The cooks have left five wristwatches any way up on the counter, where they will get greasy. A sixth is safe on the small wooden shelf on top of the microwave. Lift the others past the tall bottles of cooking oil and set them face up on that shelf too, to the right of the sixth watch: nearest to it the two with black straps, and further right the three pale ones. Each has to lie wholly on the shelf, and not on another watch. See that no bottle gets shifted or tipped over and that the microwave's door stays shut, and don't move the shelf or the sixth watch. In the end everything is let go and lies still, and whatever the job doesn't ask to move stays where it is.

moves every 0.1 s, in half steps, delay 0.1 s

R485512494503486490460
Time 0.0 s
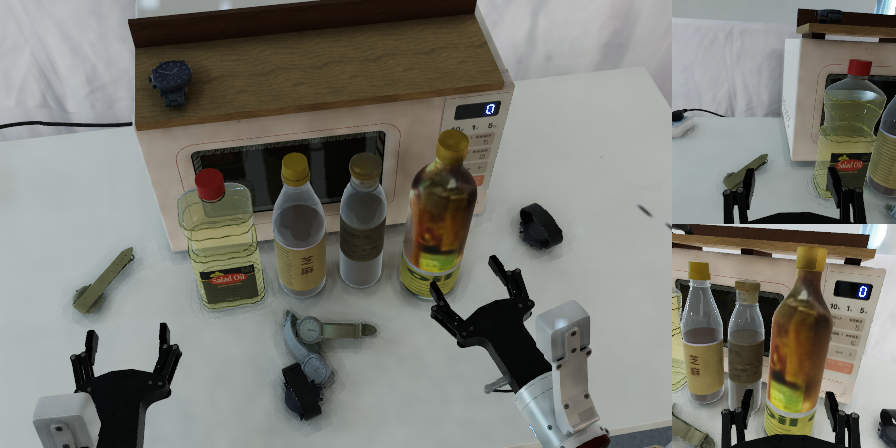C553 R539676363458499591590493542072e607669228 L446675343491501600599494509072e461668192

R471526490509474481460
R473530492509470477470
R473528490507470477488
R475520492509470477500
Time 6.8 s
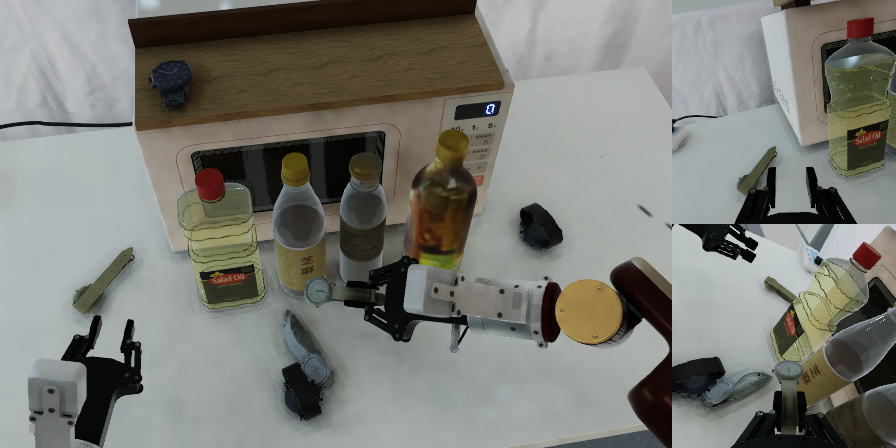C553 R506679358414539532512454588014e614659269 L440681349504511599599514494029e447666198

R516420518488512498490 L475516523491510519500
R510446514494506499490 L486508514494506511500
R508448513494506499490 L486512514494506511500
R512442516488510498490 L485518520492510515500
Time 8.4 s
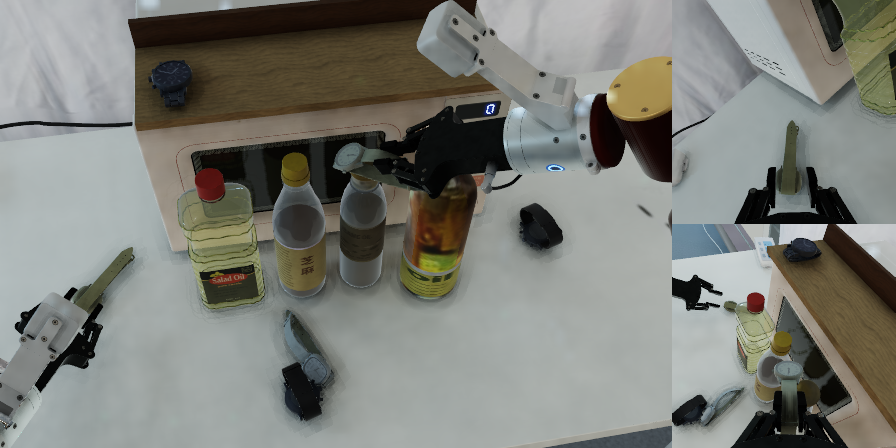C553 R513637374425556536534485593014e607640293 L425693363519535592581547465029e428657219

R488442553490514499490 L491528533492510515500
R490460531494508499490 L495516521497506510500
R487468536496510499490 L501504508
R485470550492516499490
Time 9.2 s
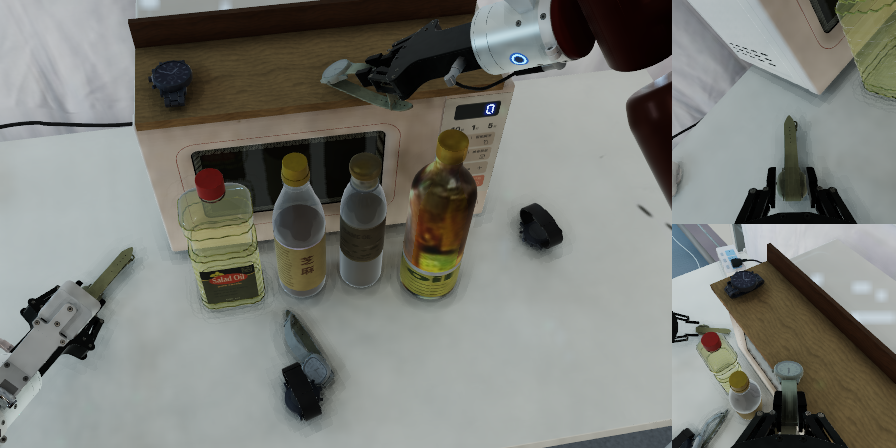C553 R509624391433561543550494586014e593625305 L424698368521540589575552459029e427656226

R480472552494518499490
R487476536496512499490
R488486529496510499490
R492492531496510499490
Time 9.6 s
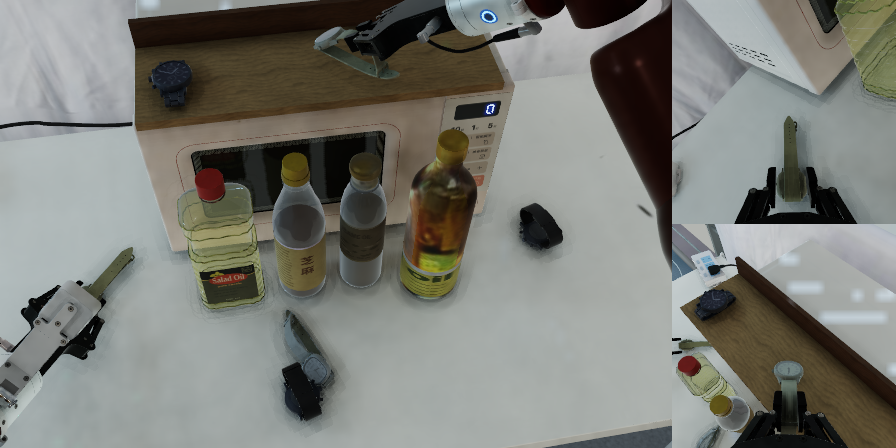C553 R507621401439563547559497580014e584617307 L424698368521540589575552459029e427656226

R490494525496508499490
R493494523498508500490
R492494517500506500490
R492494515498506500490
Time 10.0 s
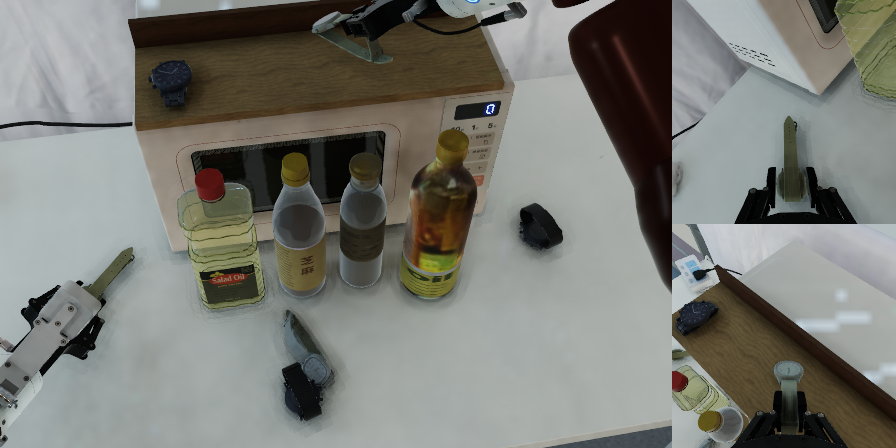C553 R506620406442565550564499577014e579612308 L424698368521540589575552459029e427656226

R494496515
R494494513500504500490e493476503
R496496514498506498490
R501498510
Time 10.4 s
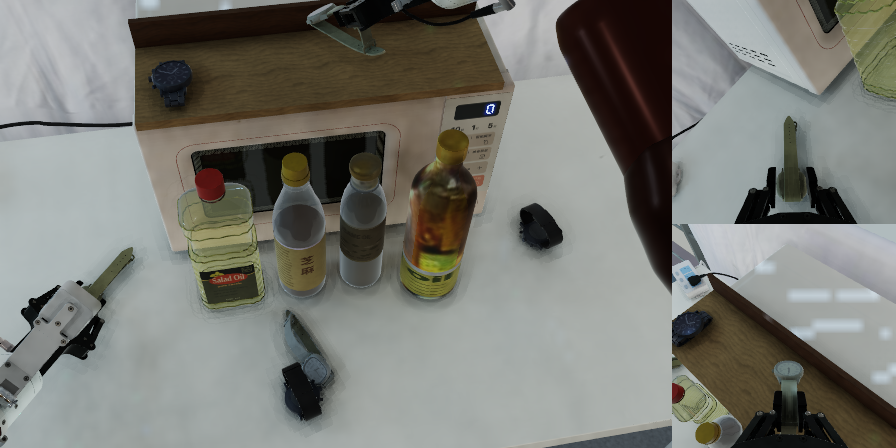C553 R504620409444565551567500574014e577609308 L424698368521540589575552459029e427656226

R497496504
hold
hold
hold
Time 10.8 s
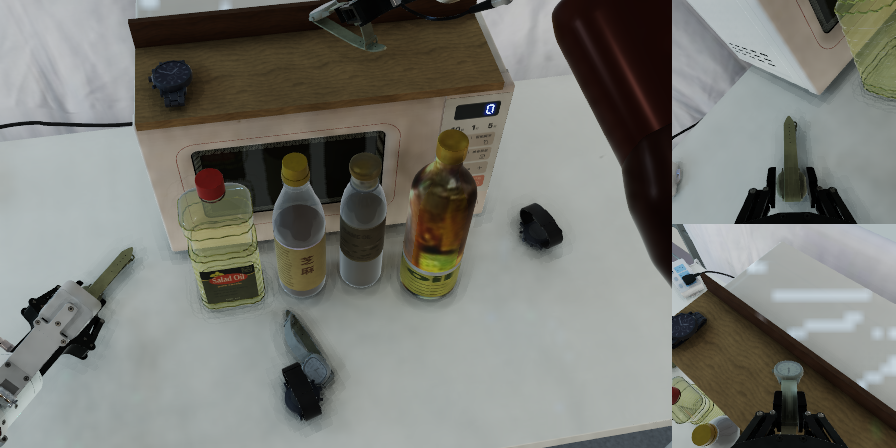C553 R505619409445566551568500573014e576607308 L424698368521540589575552459029e427656226

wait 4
R500506502
R499512504
R500514502
R500516500
R498514502
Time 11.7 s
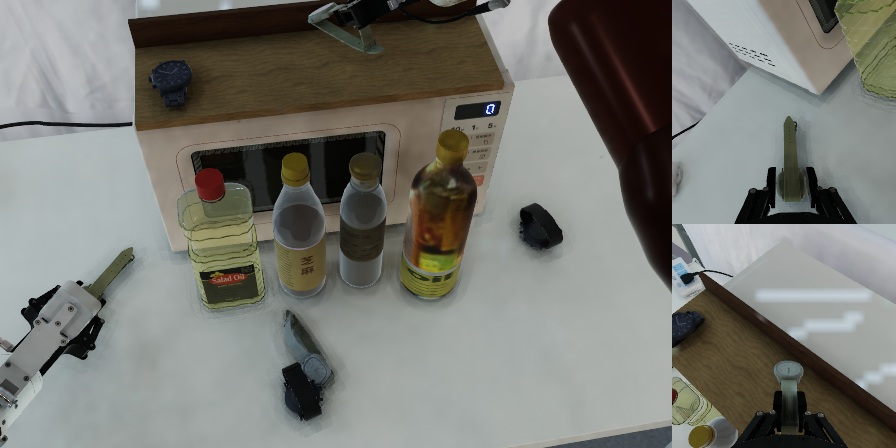C553 R504621410445566551568499573014e576607308 L424698368521540589575552459029e427656226

R498512502
R498512502
R500516502
R500516500e510498501
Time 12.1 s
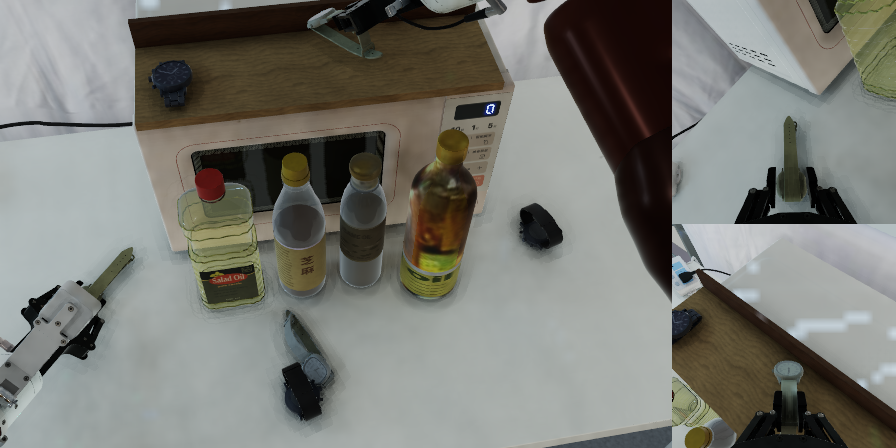C553 R504623410445566551568499574014e576608308 L424698368521540589575552459029e427656226

R500516500e510498501
R507516505
R502510502
R502514500
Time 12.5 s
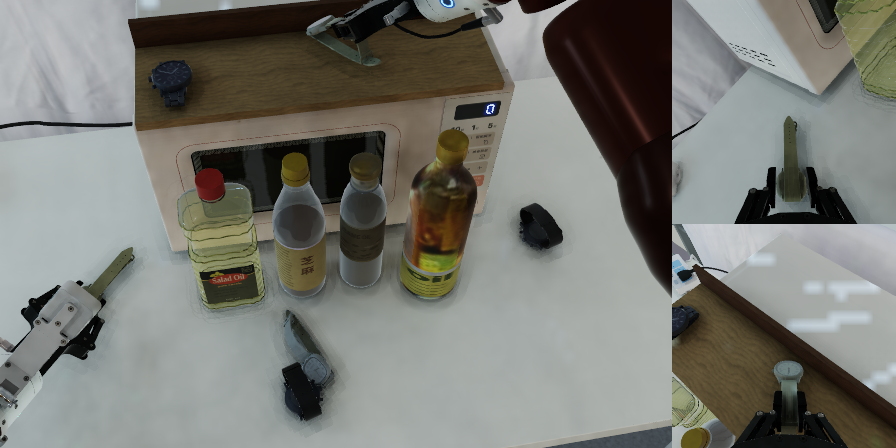C553 R504626411445566551568499574014e577609308 L424698368521540589575552459029e427656226

R502516500498500498490
R500512500
R500508500
R498508500
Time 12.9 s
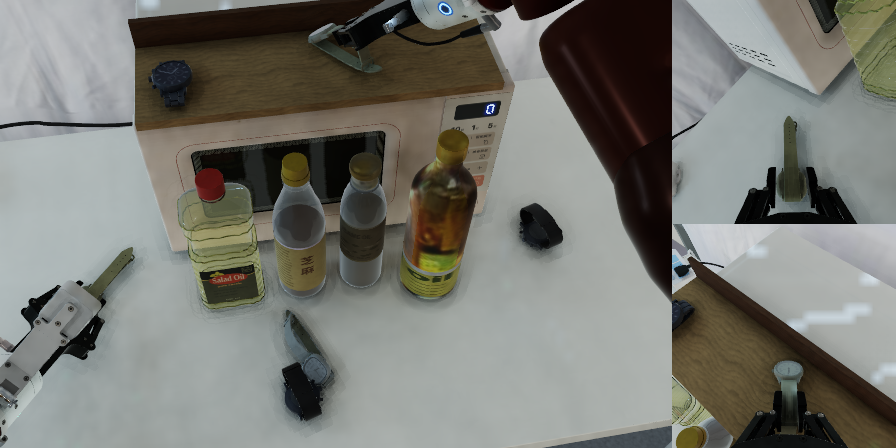C553 R504628411446567551568499573014e577609308 L424698368521540589575552459029e427656226

R500510500
R500512500e512502502
R500510500e514502502
R504514501
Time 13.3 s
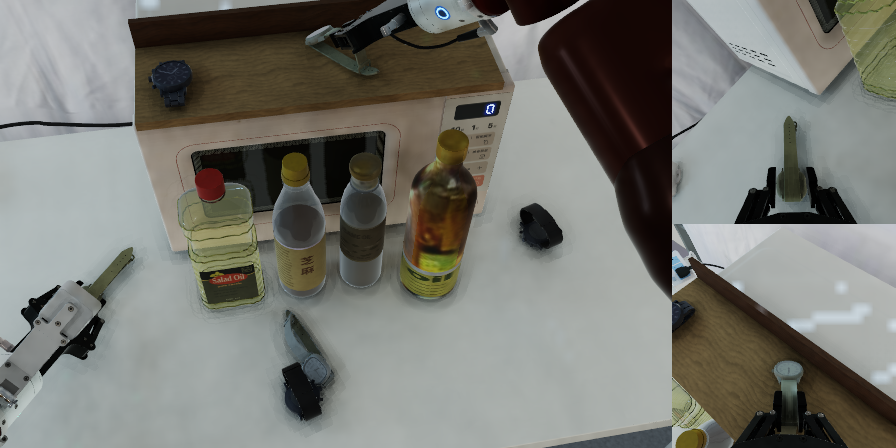C553 R503629411445566551568499574014e577609308 L424698368521540589575552459029e427656226

R500500500
R500500500500500500490
hold
hold
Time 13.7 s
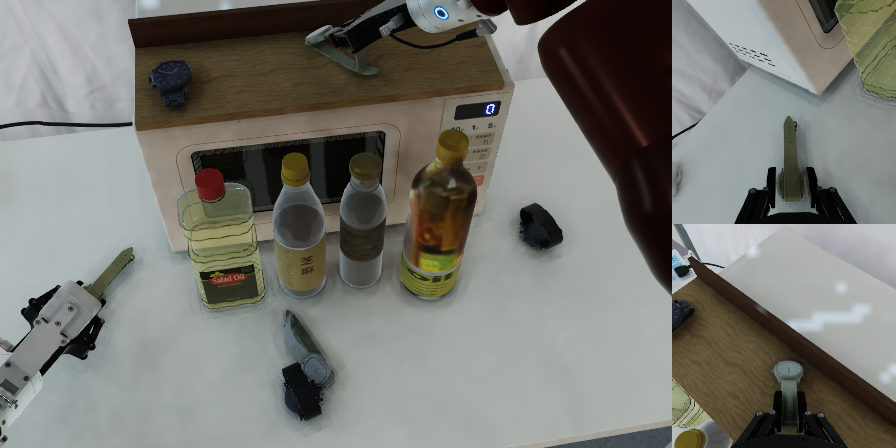C553 R503629411446566551568498574014e578609308 L424698368521540589575552459029e427656226

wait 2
R502502500500500500526 L499502506497500492500
R500502500500500500526 L500506512494502483500
R500502500500500500521 L498502512494500485500
R500500500500500500506 L496500512495498489500
L500500514497500490500
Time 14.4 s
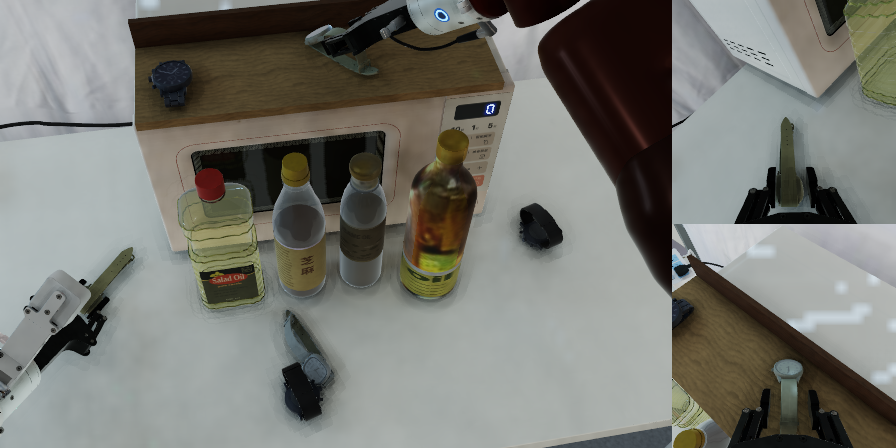C553 R503630411446567551568499574038e578609308 L425699369526542587579543456029e427655230

L500502514497500492500
R500494498 L500502512499500494500
R503490496 L502504512499500494500
R505490497e516490504 L503504510
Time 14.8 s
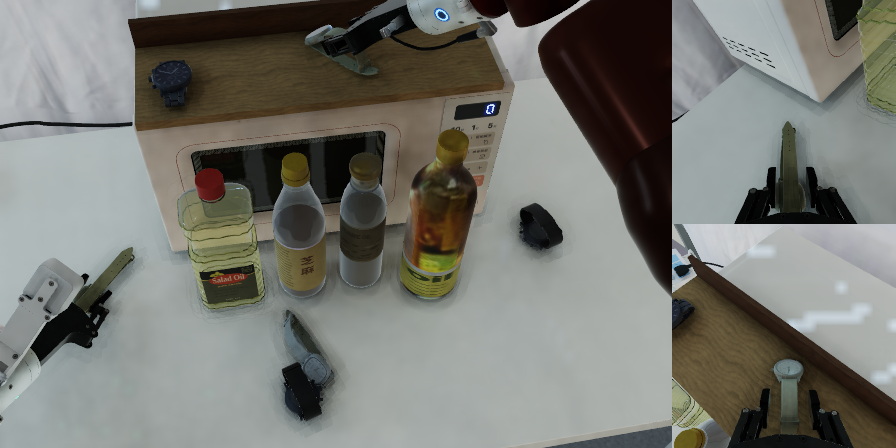C553 R503629411446567551568498574039e578609308 L425700372528542586581538455029e429655234

R505488497e518488505 L502502512501500496500
R512488500 L504504513
R505486497 L503504510498500498500
R505486497 L503504510
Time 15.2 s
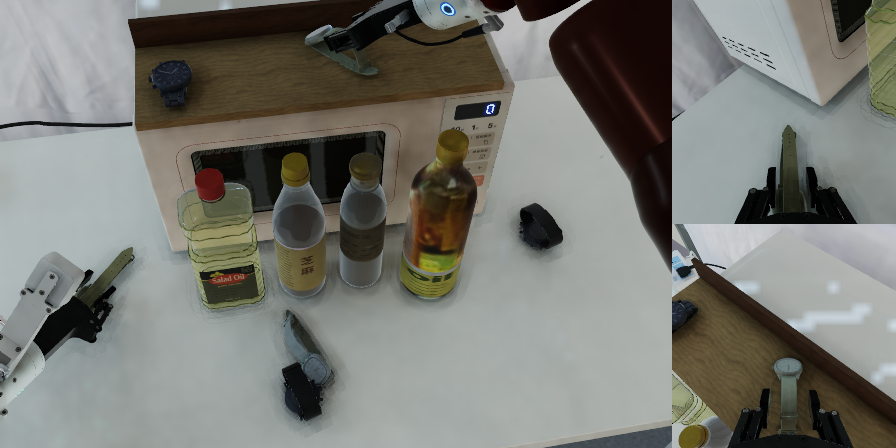C553 R504627410445566551568499574039e581608309 L426701374529542586582535455029e430655237

R505486495 L502504512
R505486497 L505504511
R503486496 L505504511
R505486495 L502504512
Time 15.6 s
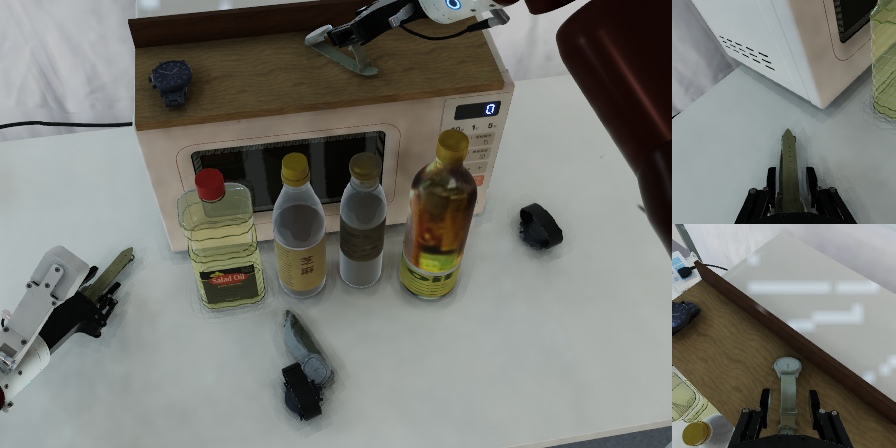C553 R505625409446567551568498574039e582607309 L427702376530542586582535455029e431654240

R505486495 L503504510
R505486495e516488502 L501502506
R505484495e516486502
R510488499
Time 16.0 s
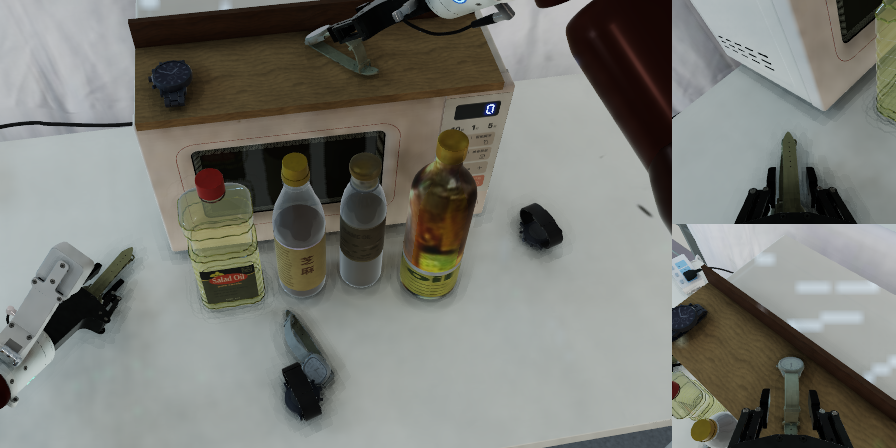C553 R506622408445566551567499574039e583606309 L427702378530542586582535455029e431654241

R502492498
hold
hold
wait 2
L500500500500500498471
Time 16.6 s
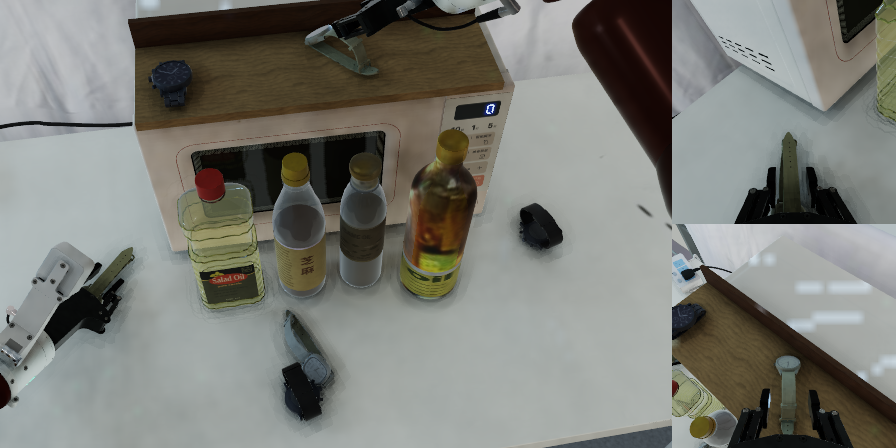C553 R506621408445566551568499574039e584606309 L427702378529542586582535455029e431654241

L500500500500500498471
L500498500500500498483
L500498500500500500487
L498498500500500500487
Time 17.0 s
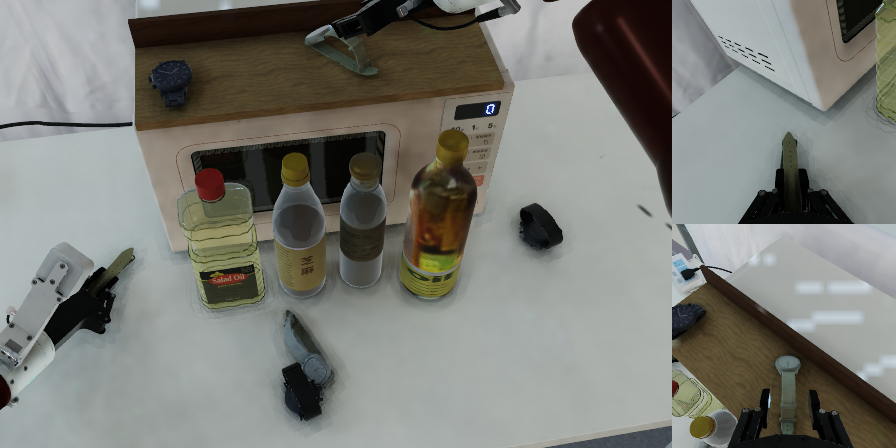C553 R506621408446566551568499574039e585606309 L427703378530542586582535455014e431654241

L498500500500500500487
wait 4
R525510492494490511490 L503470496508502503490
R549522483489480523490 L505440491513502506490
R553526497492490513493 L505456493510502503490
R537520479489492508500 L518468474515504506490
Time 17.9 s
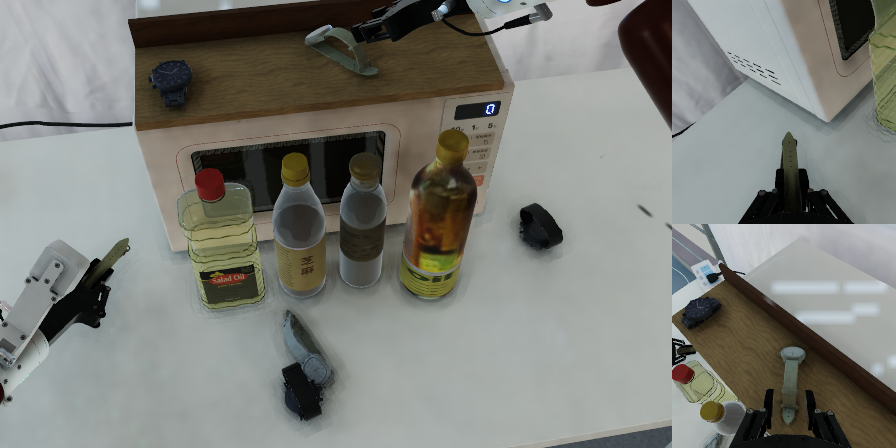C553 R512623406436563543561508579031e592607309 L427695377529538588581539456014e430655237

R527506451482482514500 L527466455525506510490
R537510469486488510500 L524478457519504509490
R531508466487492508500 L527484455517504508490
R522504443480488509500 L536476449523506509490
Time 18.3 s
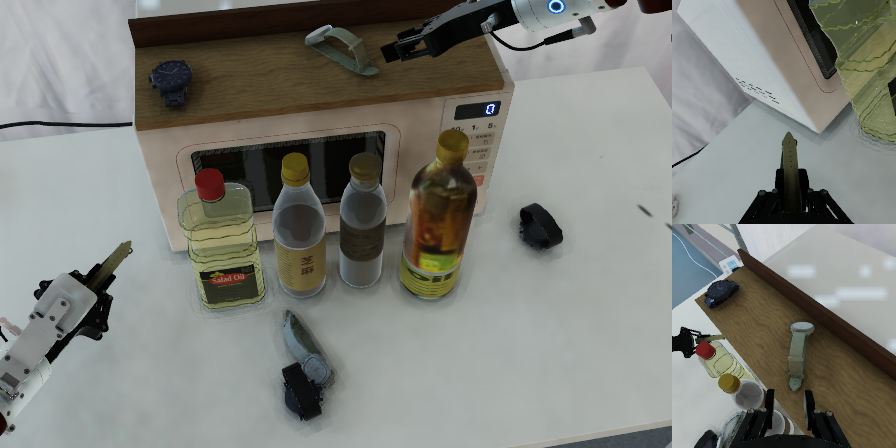C553 R518624398427561530552521583030e601609308 L431689370530526592577550461014e429657227

R525502449483488508500e544494492 L532486446519506509490
R524502447483490506500e544494490 L536486449519506509490
R529502439483490506500 L540478449521506509490
R523498441483490506500 L541484451519506509490
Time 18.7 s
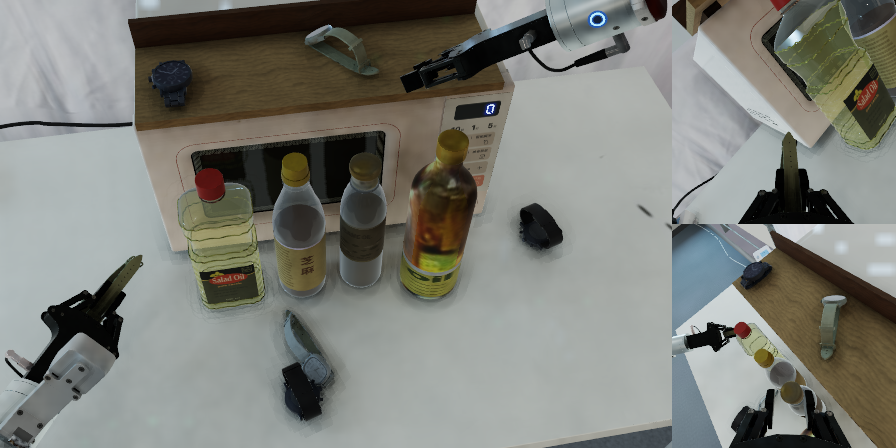C553 R522623384420559514542537583030e610609306 L439683359533511594571562468014e429658214

R524506443481492505500 L540484457519508511490
R523504437481490507500 L544480460521508511490
R527508441483492506500e555486480 L542480464519508509490
R532516444483494504500 L545482470519508509490
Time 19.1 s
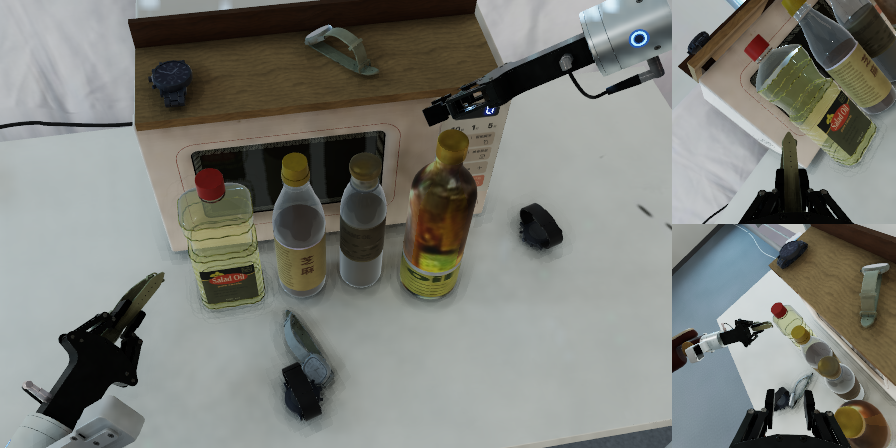C553 R526623373417556501534549580030e617609303 L446679352537502593565571473014e430659208

R537516441481494505500 L546478476521510511490
R536518443481496505500 L546480478519510509490
R540526447481498505500 L547480484519510509490
R540528445479498507500 L552480489519512511490
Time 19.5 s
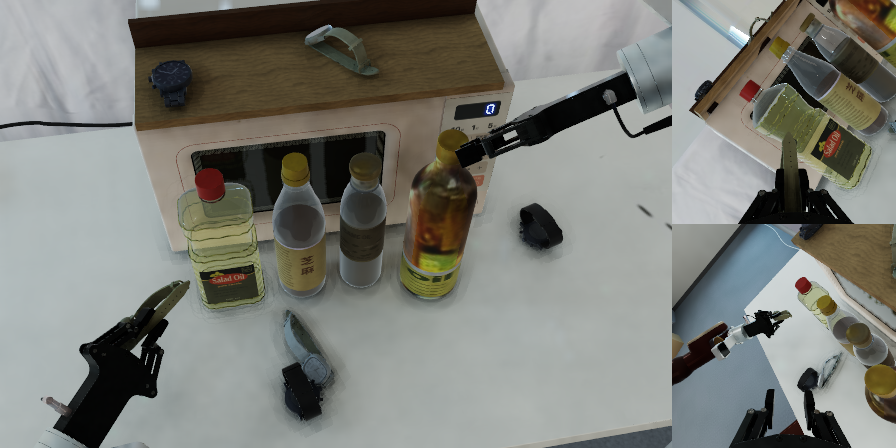C553 R533625360414550491528561574030e628607297 L455674347543491590557580481014e431660206

R538532449479498507500 L549480493519510511490
R521536450477500507500 L553474497522512513490
R507540451474500510500e528510474 L564470501524514514490
R503536466481500505500 L544478504517510508490
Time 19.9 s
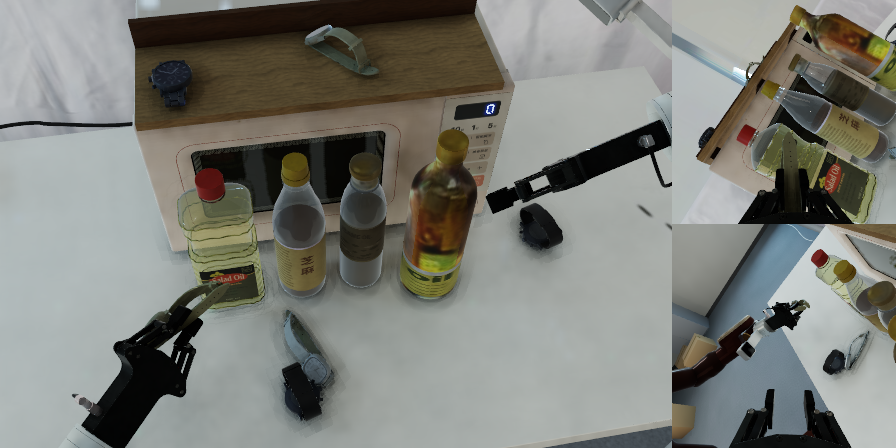C553 R538630350411542482523574563030e636609291 L466669346552482583547588490014e433661208

R504522488492500501500 L546478503517510508490
R501502496 L556474504522512513490
Re506476499 L548476505517510508490
Re506470499 L546476505519508509490
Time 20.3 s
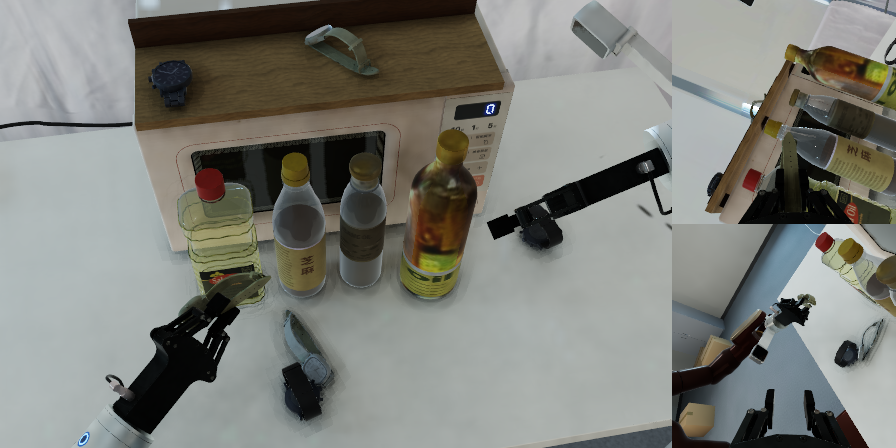C553 R538633346410538479520579558030e638609290 L477663347561475575539592500014e436663215

R503504505 L560474503525510512490
L552478503517510507490
L550476503519510507490
Re504472499 L561472501525510512490
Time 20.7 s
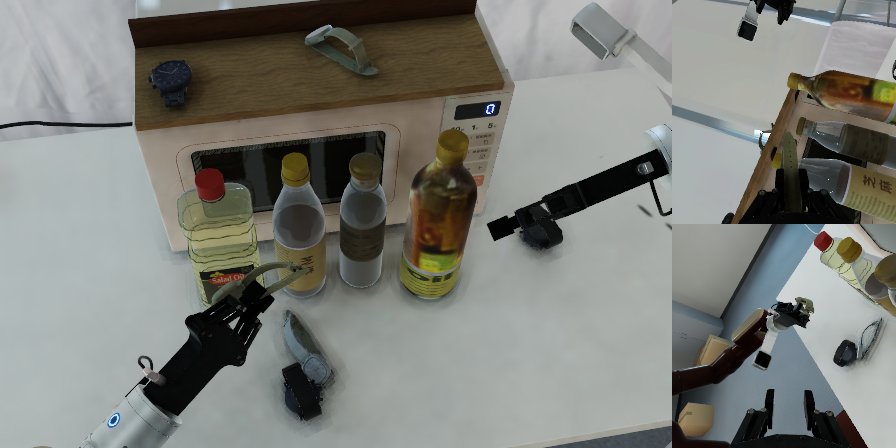C553 R538634347410540480521578558030e638606290 L486659347567469568533594511014e439664220

Re506468499 L553478499519508509490e496494530
R506500503 L551476499519508507490e494492529
L563478497523510511490
L555478498519508507490
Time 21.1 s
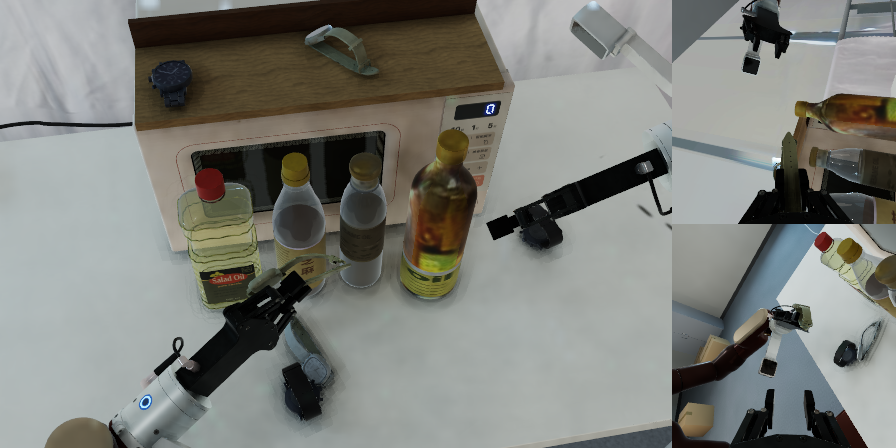C553 R538634347410539480521578558030e639603290 L497654347573464558527593524014e439664226

L553476495521508507490
Re502472500 L562474493525508510490
Re502470500 L553476493521508507490
R504502501 L554478490521508505490
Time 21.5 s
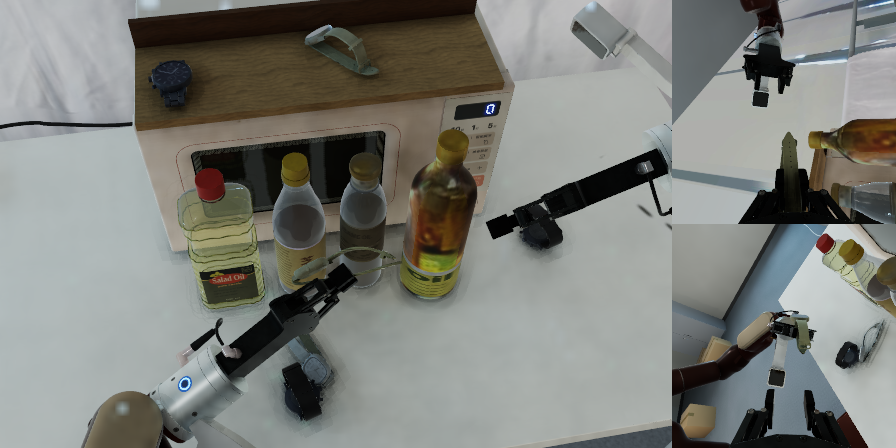C553 R538634347410539480521579558030e639601290 L508648346579460547523590538014e441663233

L556478490523506507490
L556478488520508505490
L531488494510504501490
Re500476500 L527492496510502503490
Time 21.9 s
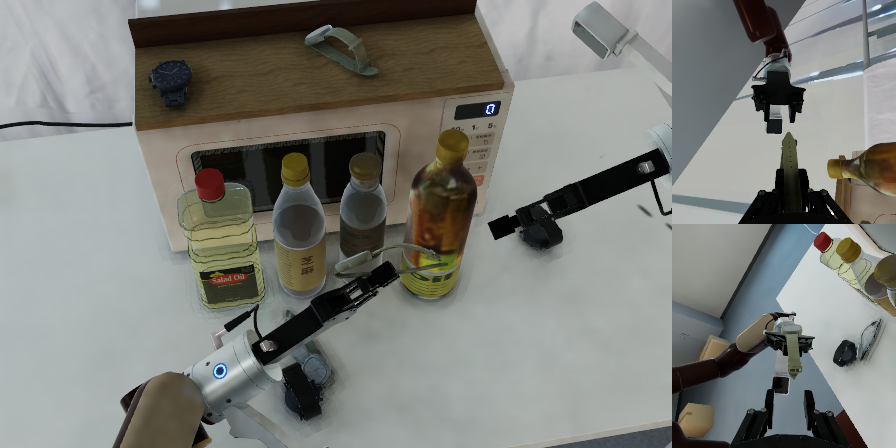C553 R538634347410540480521578558030e639600290 L518644344582457538521584549014e443663238

Re500474500 L529492492512504504490
L530488490510504501490
L523492493508502501490
L519492493508502501490
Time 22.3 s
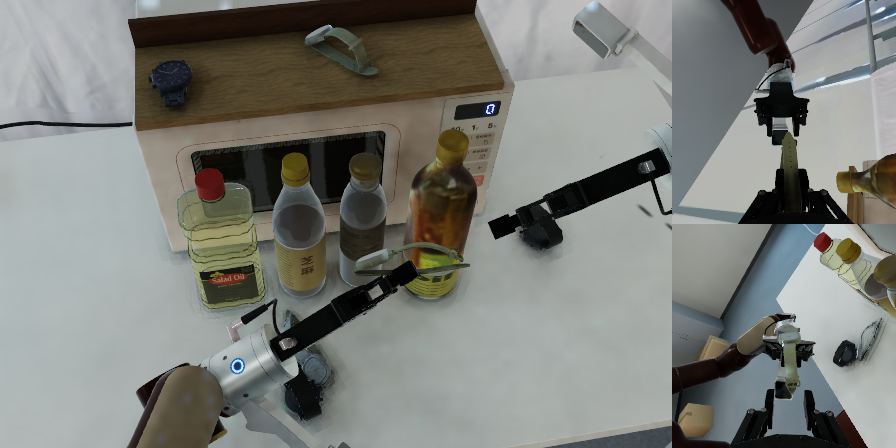C553 R538633347410539480521578558030e639597290 L523642343584456533520581555014e445663240

L519492495506502501490
L517494496506502503490
Re500478500 L517494494506504503490
Re498478500 L517494494506502501490
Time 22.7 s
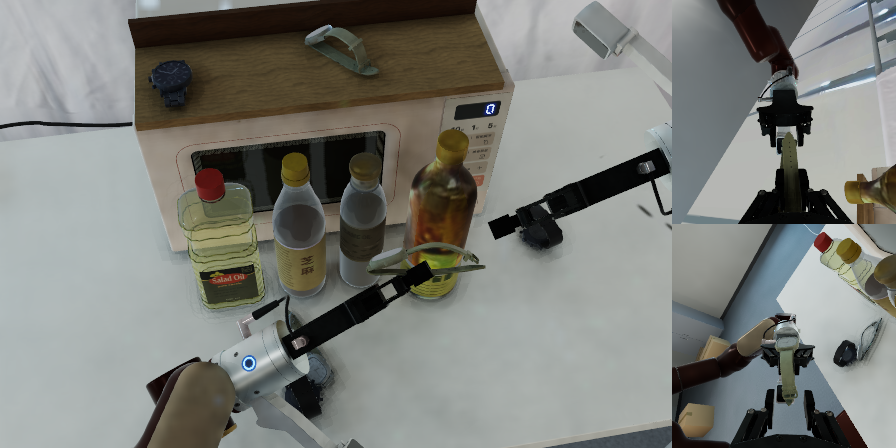C553 R538634347410539480521579558030e639597290 L526641342585456531520579558014e446662241

L513498496
L507500497
L505500497
L505500497
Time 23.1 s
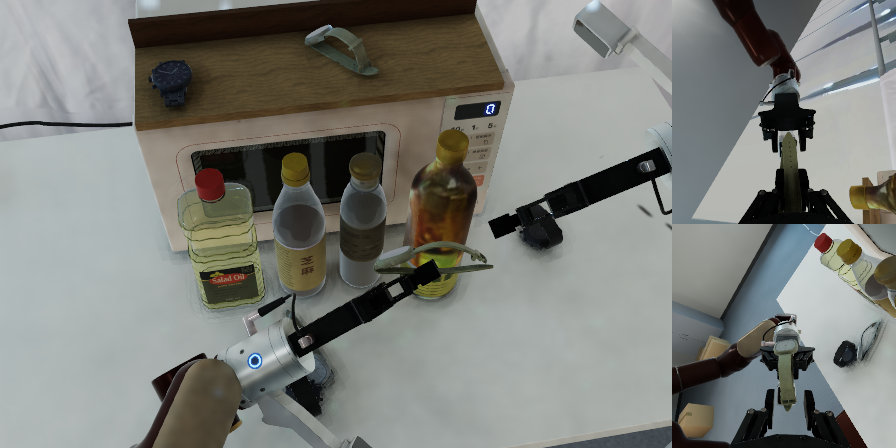C553 R538634347410539480521578558030e639595290 L527640342585456530520578560014e446662242

L505500497
L502500498
L502502498
hold
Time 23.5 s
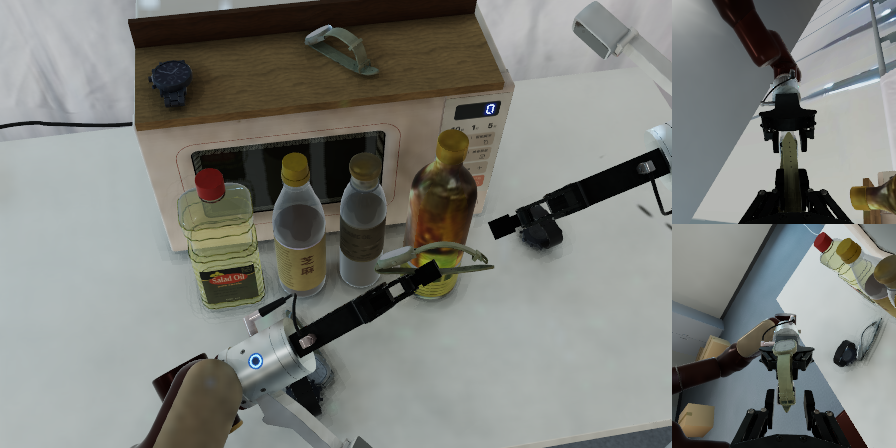C553 R538634347410539480521578558030e639594290 L527640342585456529520578560014e446662242

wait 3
R494500497508498499500
R488500496514498498500
R490500497514498498500
R490500497512496500500
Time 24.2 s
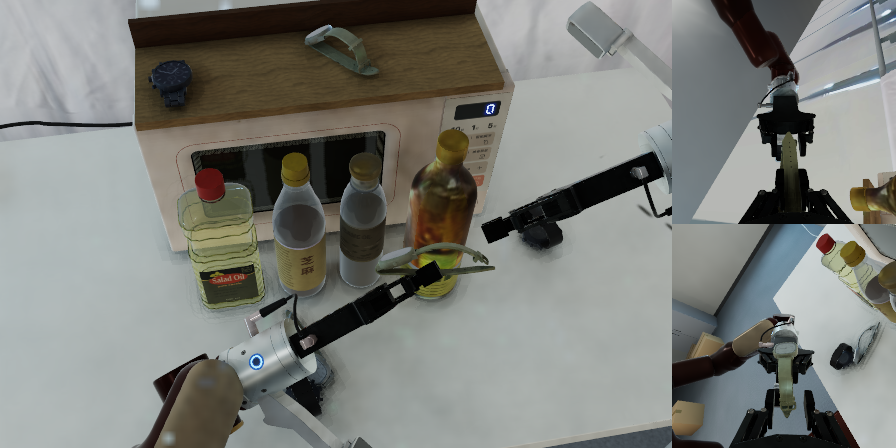C553 R537634346411541481521575563030e639594290 L527641342585456529520578560014e446662242

R490502497510496499500
R488500496508498499500
R488502496508498499500
R488502496506498499500
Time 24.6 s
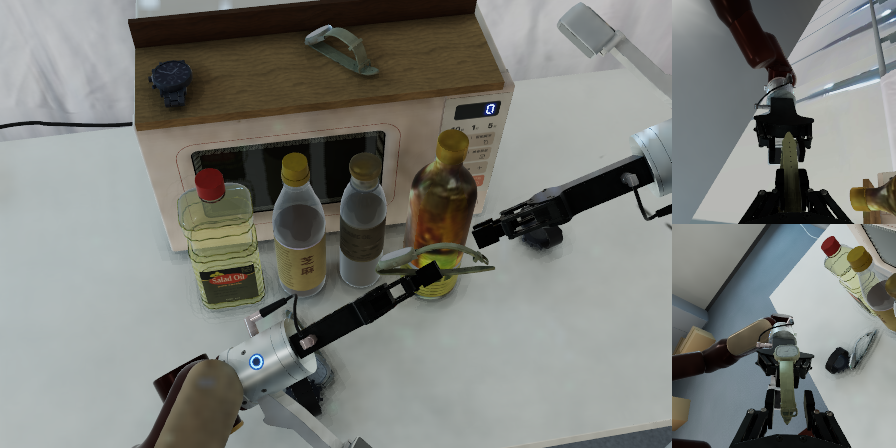C553 R534634345411543482520570569030e639594290 L527641342585456529520578560014e446662242

R490504499
R488504496504500501500
R488504496e498492502
R490506497e498492502
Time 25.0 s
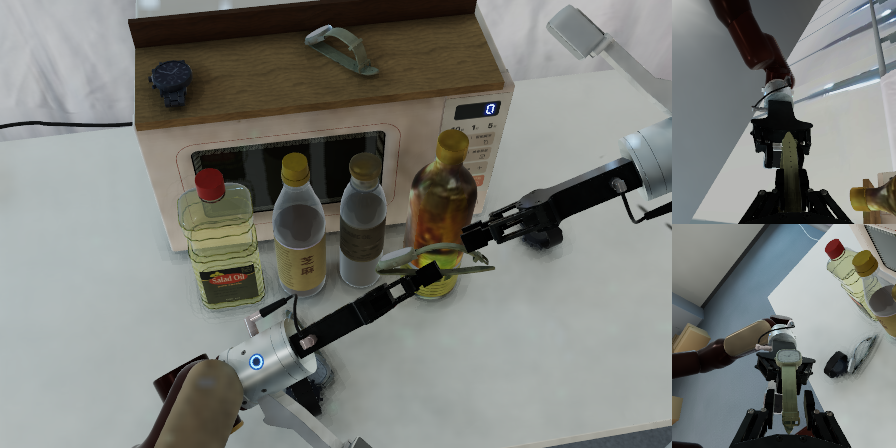C553 R532635345411543483519568571030e639594290 L527641342585456529520578560014e446662242

R492508499503500496500
R488506498
R488506498
R488506498
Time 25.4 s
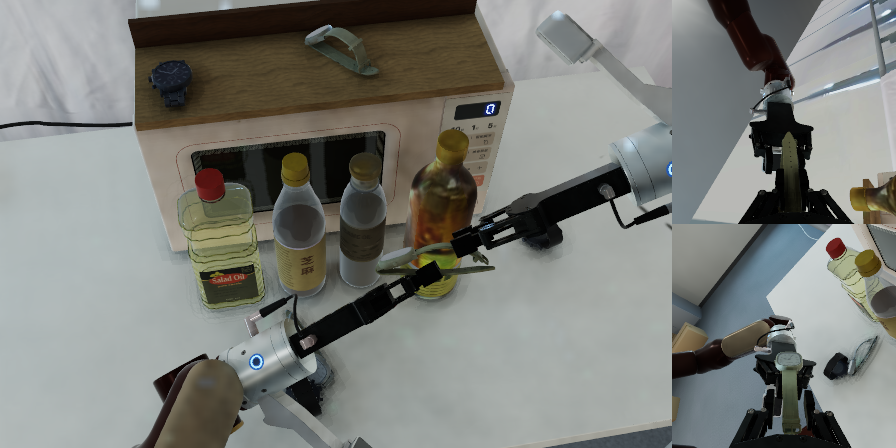C553 R530636344412544483520567572030e638593290 L527641342585456529520578560014e446662242

R488508496
R490508497
R494504499
hold
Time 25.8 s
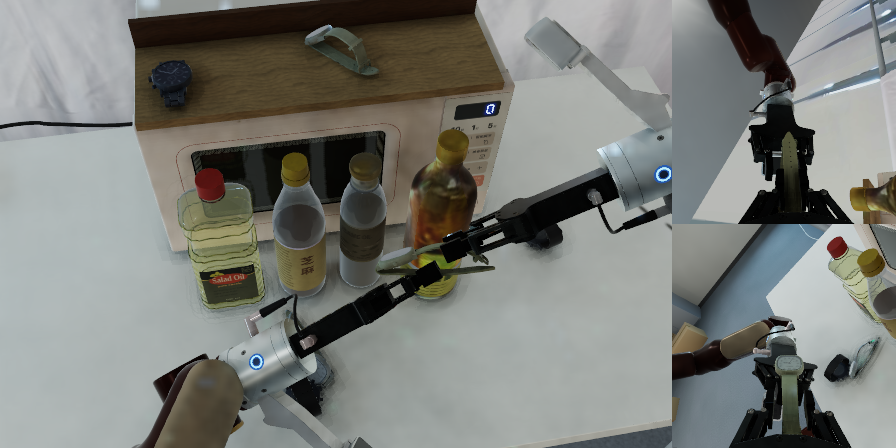C553 R528637344412544483520567572030e638593291 L527641341585456529520578560014e446662242

hold
hold
hold
R502502502500500500471
R502500500500500500471
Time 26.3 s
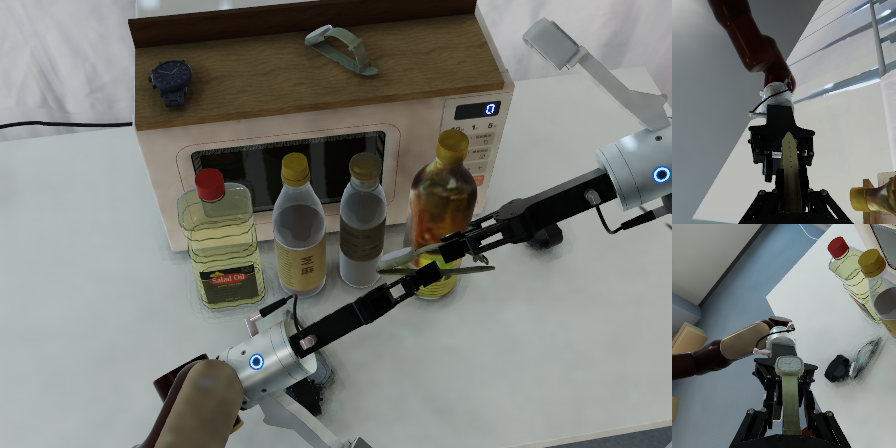C553 R527637344412544483520567572024e637593291 L527641341585456529520578560014e446662242

R500500502500500500483
R500500502500500500486
R502500500500500500486
R502500500500500500487
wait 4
L500500500500500500519
L500500500500500500519
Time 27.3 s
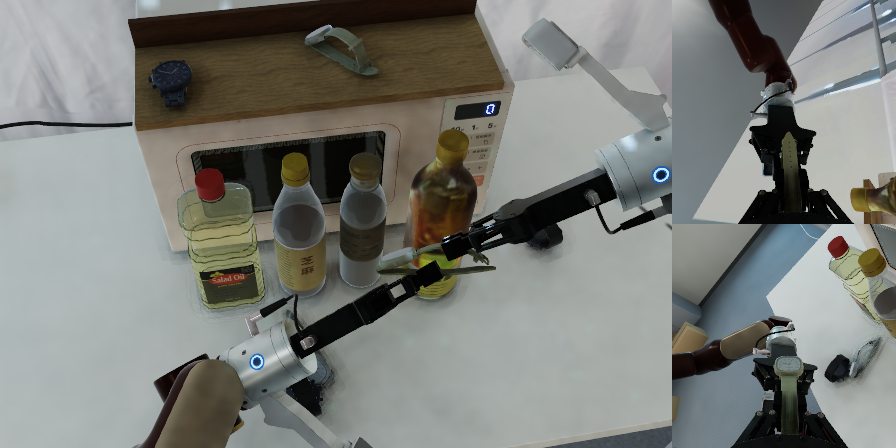C553 R527637344412544483520567572014e637593291 L528640341585456529520578560015e446662242

L500500500500500500516
hold
hold
hold
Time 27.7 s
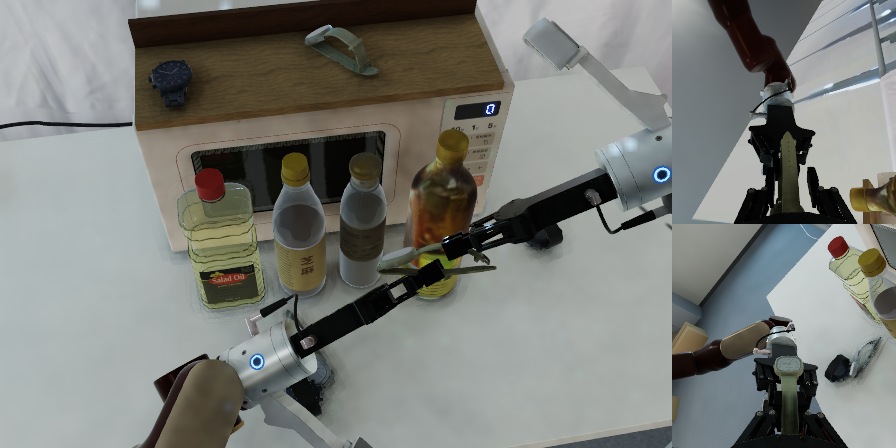C553 R527637344412544483520567572014e637593291 L528641342585456529520578560032e446662242

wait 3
L490504497
L481508493
L463520489
L450526485
R498492530510508497490 L453530489492496511500
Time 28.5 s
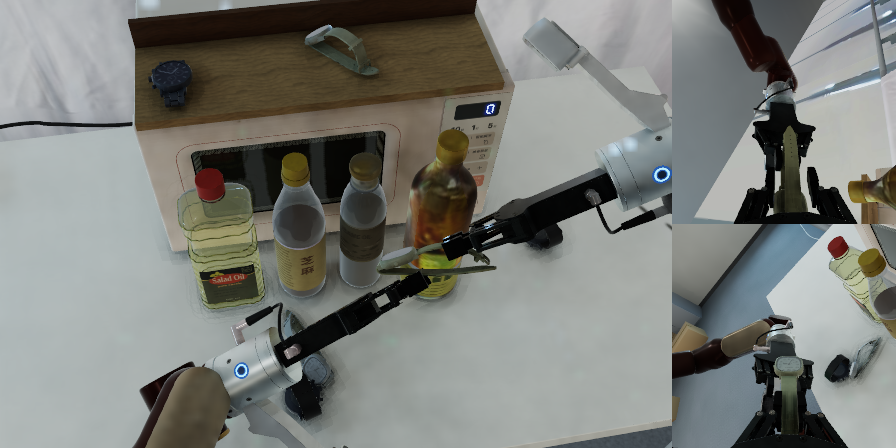C553 R528637344412544483520567572014e637593291 L522643339585456529520577560032e443662240

R495486560521516497490 L467528493487490520500
R494478554518512499490 L477510491490492515500
R496478554517512496490 L483510490490494515500
R497476566521514495490 L486516496487490520500
